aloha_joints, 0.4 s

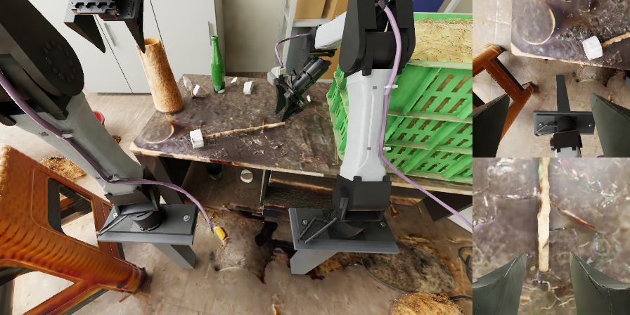R joints 2 131 103 -79 -42 -115, 384 -121 502, -24 66 -71, 93 36 2, 46. L joints 12 85 111 -88 4 10, 268 279 771, 47 2 -88, 2 -100 -1, 87. Camera -176 4 917, 65 5 -76, 5 -100 -2
[0.203, 1.483, 1.931, -1.543, 0.074, 0.174, 1.00, 0.043, 2.281, 1.799, -1.375, -0.733, -2.009, 0.53]

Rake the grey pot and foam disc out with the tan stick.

[0.203, 1.483, 1.931, -1.543, 0.074, 0.174, 1.00, 0.047, 2.288, 1.739, -1.316, -0.731, -2.003, 0.52]
